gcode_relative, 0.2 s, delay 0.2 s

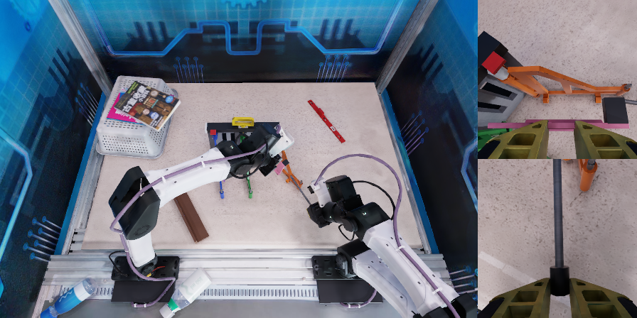R 162 -218 87, 40 28 -87, 46 -89 -8, 12. L 307 -87 185, 50 -48 -73, -79 -60 -14, 17. Camera -151 12 970, 49 1 -87, 0 -100 -1

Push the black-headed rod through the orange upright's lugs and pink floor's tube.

T1 G91 G1 X3.8 Y-19.5 Z-19.5 A1.3 B1.7 C-1.3 S0.0
T2 G91 G1 X0.0 Y0.0 Z0.0 A0.0 B0.0 C0.0 S1.7
